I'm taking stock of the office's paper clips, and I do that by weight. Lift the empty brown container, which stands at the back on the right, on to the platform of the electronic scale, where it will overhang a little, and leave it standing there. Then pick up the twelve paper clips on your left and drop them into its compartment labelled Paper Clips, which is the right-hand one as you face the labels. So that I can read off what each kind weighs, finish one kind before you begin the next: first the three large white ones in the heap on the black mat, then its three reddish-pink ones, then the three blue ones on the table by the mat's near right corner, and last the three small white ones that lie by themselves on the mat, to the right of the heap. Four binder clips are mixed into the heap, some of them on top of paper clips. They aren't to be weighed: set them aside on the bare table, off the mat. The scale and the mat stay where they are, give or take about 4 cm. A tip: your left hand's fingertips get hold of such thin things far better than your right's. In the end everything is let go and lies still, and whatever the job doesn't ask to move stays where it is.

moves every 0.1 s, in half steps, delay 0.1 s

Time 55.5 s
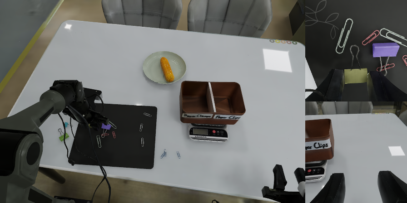C558 R590642281516532593599497484036 L446677327504600499595496470025

L494488503
L496490501
L496494501
L496496501
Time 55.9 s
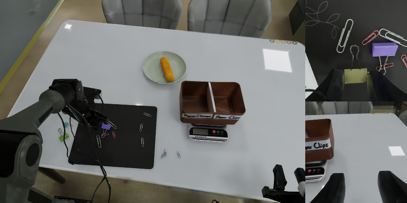C558 R590642281516532593599497484036 L446676327504600500596496471025

hold
hold
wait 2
L478500514500496500490
L456502528500494500490
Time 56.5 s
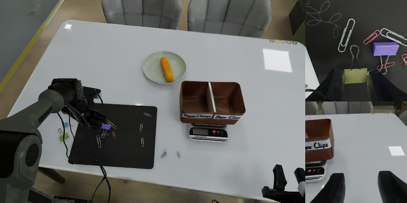C558 R590642281516532593599497484036 L445675327503600500596497471025

L421502550500488500490
L399506562500486500490
L397520562500486500490
L404532557500488500490
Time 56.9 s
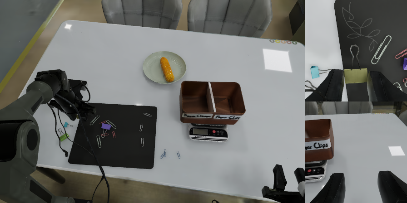C558 R590642281516532593599497484036 L432675336503600501598497480025

L439542535
L469544520
L490534510
L498526511
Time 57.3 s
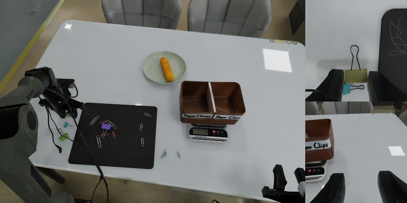C558 R590642281516532593599497484036 L422681340504600499599496486025

L503516506502502502514
L502510502502502500511
L504506501502502500507
L502506502
